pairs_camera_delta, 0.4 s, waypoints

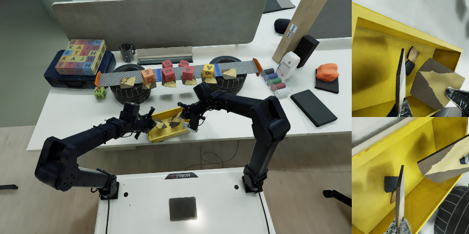R 23 2 926, -67 37 64, -74 -42 -53, 0. L -96 31 908, 56 0 83, 52 -78 -34, 0. Camera 858, -3 -55 -84

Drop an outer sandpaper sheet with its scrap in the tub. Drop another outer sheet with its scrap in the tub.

R: position x=+0 y=-1 z=-2 rotation rx=+0.0 ry=-0.2 rz=-0.5 grip=+32 | L: position x=+1 y=-1 z=+1 rotation rx=+0.1 ry=-0.2 rz=+0.5 grip=+32
